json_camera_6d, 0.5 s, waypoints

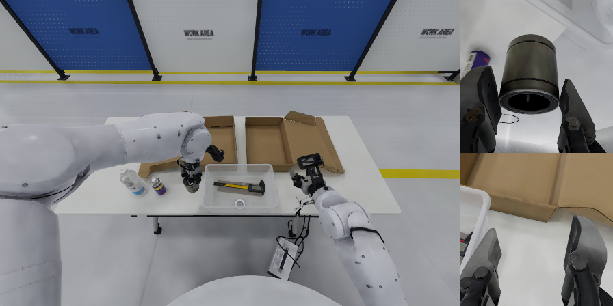R 262 65 688, -16 -44 88, 97 -23 6, 60. L -142 104 688, -14 66 74, 54 68 -50, 56. Camera 772, -1 -59 -81
{"right": {"position": [0.262, 0.065, 0.688], "rotation": [-0.180, -0.865, -0.468, 0.970, -0.234, 0.059], "gripper": 0.060}, "left": {"position": [-0.142, 0.104, 0.688], "rotation": [0.831, -0.329, 0.448, 0.539, 0.677, -0.502], "gripper": 0.056}}

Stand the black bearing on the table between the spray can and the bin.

{"right": {"position": [0.186, 0.078, 0.675], "rotation": [-0.233, -0.957, -0.173, 0.952, -0.261, 0.159], "gripper": 0.059}, "left": {"position": [-0.198, 0.111, 0.735], "rotation": [0.860, -0.300, 0.413, 0.492, 0.701, -0.516], "gripper": 0.014}}
